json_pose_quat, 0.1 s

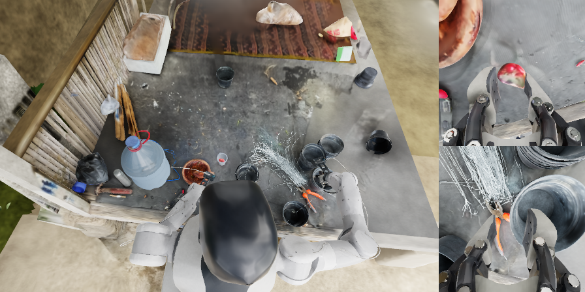R 471 -530 176, 44 12 -89, 37 -93 6, 35. L 350 114 57, 31 -11 -94, -38 -93 -2, 32. Camera -42 29 1415, 47 2 -88, 9 -100 2
{"right": {"position": [0.471, -0.530, 0.176], "rotation": [0.016, -0.954, -0.190, -0.232], "gripper": 0.035}, "left": {"position": [0.350, 0.114, 0.057], "rotation": [0.023, 0.968, -0.190, 0.165], "gripper": 0.032}}

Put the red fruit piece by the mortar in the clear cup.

{"right": {"rotation": [0.016, -0.954, -0.189, -0.232], "gripper": 0.034}, "left": {"position": [0.361, 0.113, 0.063], "rotation": [0.024, 0.966, -0.197, 0.168], "gripper": 0.030}}
